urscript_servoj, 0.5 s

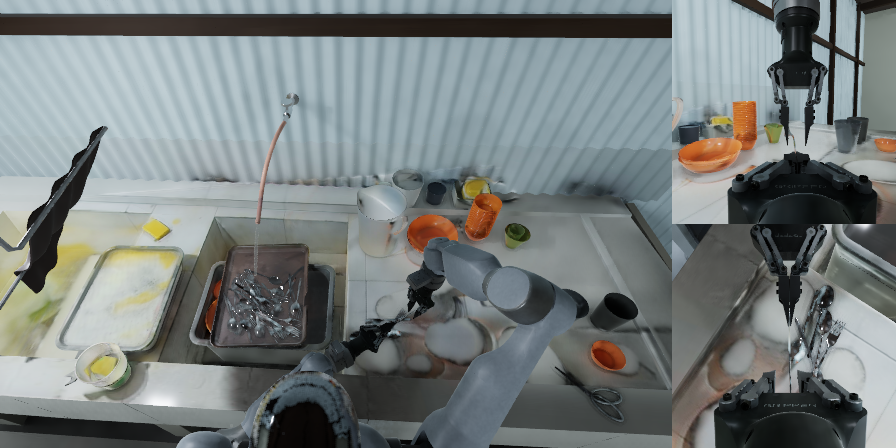R joints -114 -62 44 90 48 18 -52, 460 -282 205, -9 16 -98, 87 49 0, 25. L joints 61 -75 15 -100 -15 6 12, 431 -221 200, 51 -86 -1, -86 -51 0, 1. Camera -76 -44 1296, 65 1 -76, -1 -100 -2
servoj([-1.9877, -1.0747, 0.7674, 1.5660, 0.8372, 0.3223, -0.9063]) # right
rq_move(192) # right
servoj([1.0689, -1.3024, 0.2543, -1.7470, -0.2651, 0.0963, 0.2038]) # left
rq_move(252) # left

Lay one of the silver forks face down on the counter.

servoj([-1.9448, -1.1236, 0.7651, 1.6613, 0.8130, 0.1934, -0.8416]) # right
rq_move(191) # right
servoj([0.9704, -1.2188, 0.3920, -1.7555, 0.0808, 0.0303, 0.0987]) # left
rq_move(255) # left
